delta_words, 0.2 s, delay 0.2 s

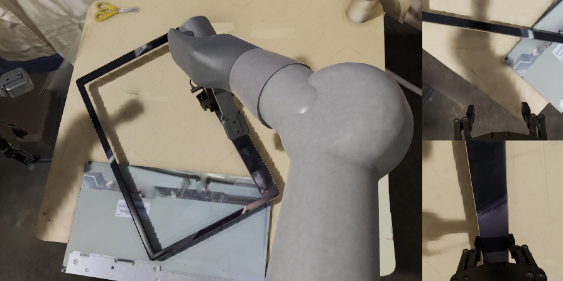R -90 804 348, 0 100 1, -90 0 -44, 40. L -497 702 226, 20 98 0, 60 -13 -79, 70. Camera 857, -13 95 30, 99 13 0

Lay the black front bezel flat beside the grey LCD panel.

R right 5 away 4 ccw 17 close 40 L right 46 down 22 away 25 tipaway 5 ccw 11 tipright 1
